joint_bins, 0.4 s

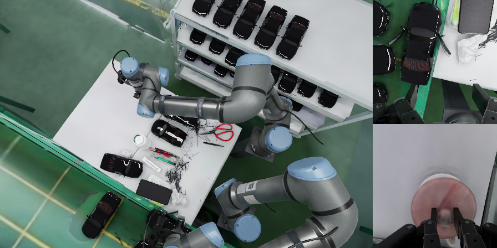R joints -78 -125 -78 -67 90 11, 715 -199 100, 0 -1 -100, 0 -100 1, 24. L joints -40 -60 -126 -84 90 42, 277 334 233, 0 0 -100, 12 -99 0, 74. Camera 352 75 1212, 7 -18 -98, -92 -40 0

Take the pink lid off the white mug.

128 135 138 111 128 128 0 128 128 128 128 128 128 218
